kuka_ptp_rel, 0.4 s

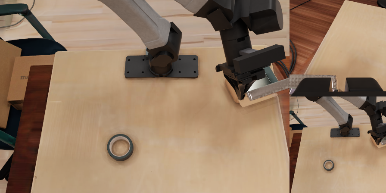R joints 81 58 30 -33 39 49, 113 191 61, 69 27 -68, 37 -93 1, 1. Camera 446 43 745, -43 -10 -90, -5 99 -9

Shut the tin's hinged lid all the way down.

PTP_REL {A1 17.16, A2 7.09, A3 -6.16, A4 -0.25, A5 22.52, A6 20.05}
GRIP(0.0)
